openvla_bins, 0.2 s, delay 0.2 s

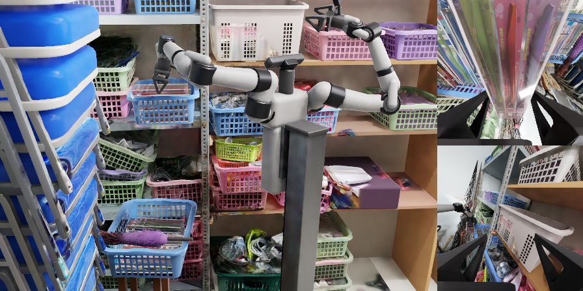R 380 -531 1880, -85 -35 39, 52 -57 64, 89. L -249 -243 1964, -21 87 44, 3 46 -89, 71. Base. Camera 1061, 0 -94 -34

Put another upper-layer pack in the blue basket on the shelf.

128 128 128 128 128 128 253 126 119 149 130 126 128 155 128 128 128
